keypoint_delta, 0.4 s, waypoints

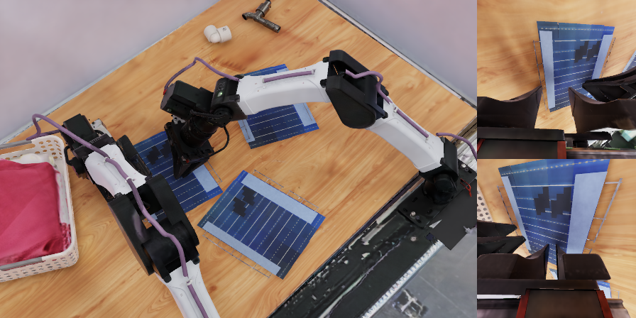R -132 1165 703, -51 86 -2, 75 46 48, 16. L -226 1155 663, 13 88 47, 81 -36 46, 59. Camera 1186, 0 85 53, 100 0 0

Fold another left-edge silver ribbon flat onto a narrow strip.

R502507500510506500503501496 L501494498495502498503498501
